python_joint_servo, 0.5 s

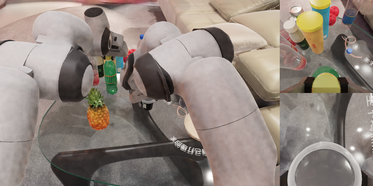R joints 27 46 -20 -98 22 140 20, 655 -148 51, -1 -2 -100, 35 -94 1, 78. L joints -22 46 10 -74 -12 144 52, 795 35 232, 40 -12 -91, -27 -96 0, 30. Camera -114 -4 743, 77 -10 -63, -12 -99 1
right.servo_j([0.479, 0.805, -0.355, -1.713, 0.378, 2.441, 0.357])
right.gripper.move(0.078)
left.servo_j([-0.387, 0.802, 0.173, -1.297, -0.208, 2.514, 0.908])
left.gripper.move(0.030)

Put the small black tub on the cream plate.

right.servo_j([0.456, 0.849, -0.339, -1.642, 0.392, 2.418, 0.362])
left.servo_j([-0.395, 0.751, 0.190, -1.248, -0.195, 2.416, 0.895])
left.gripper.move(0.000)
